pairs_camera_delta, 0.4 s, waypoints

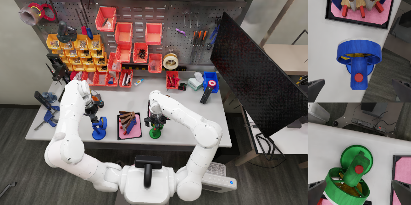R 6 152 1119, -2 58 82, -99 11 -10, 78. L -375 90 1054, 3 53 84, 29 80 -52, 77. Camera 1198, 1 -54 -84

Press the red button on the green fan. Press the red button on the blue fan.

done
